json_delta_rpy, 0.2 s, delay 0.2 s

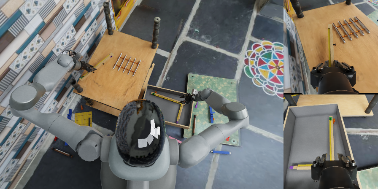R 474 -307 160, 12 49 -86, 97 -25 0, 42. L 570 394 410, 39 -32 -86, -63 -78 0, 20. Camera -41 0 1533, 36 2 -93, 9 -100 2

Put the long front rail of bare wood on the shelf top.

{"right": {"grip": 0.45}, "left": {"position": {"x": 0.1, "y": -0.7, "z": -6.9}, "rotation": {"roll": 0.0, "pitch": 0.0, "yaw": -0.1}, "grip": 0.00}}
